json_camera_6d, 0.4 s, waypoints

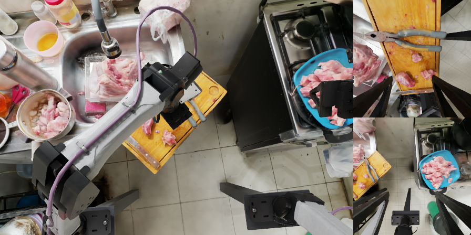R 338 -54 476, -2 -25 97, 100 -9 0, 90. L -21 -25 681, 2 17 99, 63 77 -14, 75. Camera 769, -1 -22 -98
{"right": {"position": [0.338, -0.054, 0.476], "rotation": [-0.090, -0.965, -0.248, 0.996, -0.092, -0.003], "gripper": 0.090}, "left": {"position": [-0.021, -0.025, 0.681], "rotation": [0.778, -0.622, 0.088, 0.628, 0.765, -0.141], "gripper": 0.075}}

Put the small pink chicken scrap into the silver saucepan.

{"right": {"position": [0.338, -0.054, 0.476], "rotation": [-0.090, -0.965, -0.248, 0.996, -0.092, -0.003], "gripper": 0.090}, "left": {"position": [-0.009, -0.015, 0.704], "rotation": [0.836, -0.534, 0.129, 0.549, 0.814, -0.189], "gripper": 0.072}}
